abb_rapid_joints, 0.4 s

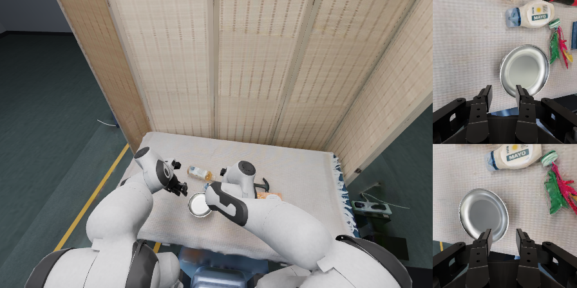R joints 18 -19 17 -156 38 146 -33, 342 14 195, 4 33 -94, -13 -93 -34, 34. L joints 18 -21 -17 -155 -32 126 -14, 366 197 195, -5 -34 -94, -13 -93 34, 34. Camera -59 -11 1091, 64 4 -76, 5 -100 -1
T_ROB_R: MoveAbsJ [17.6,-18.7,17.3,-156.0,37.8,146.0,-32.8], vmax, fine, tool0;
T_ROB_R: g_MoveTo 34.0;
T_ROB_L: MoveAbsJ [18.1,-21.5,-16.7,-154.9,-32.0,125.6,-13.6], vmax, fine, tool0;
T_ROB_L: g_MoveTo 33.9;

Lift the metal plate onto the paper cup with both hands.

T_ROB_R: MoveAbsJ [17.7,-18.4,17.3,-156.0,37.8,146.3,-32.9], vmax, fine, tool0;
T_ROB_R: g_MoveTo 33.7;
T_ROB_L: MoveAbsJ [18.0,-21.2,-16.8,-155.0,-32.2,126.0,-13.5], vmax, fine, tool0;
T_ROB_L: g_MoveTo 33.6;
